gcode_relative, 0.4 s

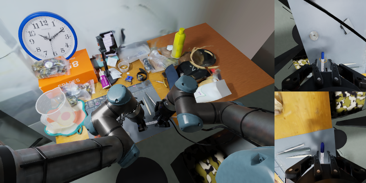R 405 -68 21, -7 29 -95, -97 -24 0, 34. L 390 -5 36, 7 -30 -95, 97 24 0, 46. Camera 85 -1 769, 56 4 -83, 4 -100 -2

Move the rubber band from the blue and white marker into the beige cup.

T1 G91 G1 X-0.2 Y0.0 Z0.7 A0.0 B0.0 C0.0 S34.3
T2 G91 G1 X-0.5 Y-0.4 Z-4.3 A0.0 B0.0 C0.0 S45.6
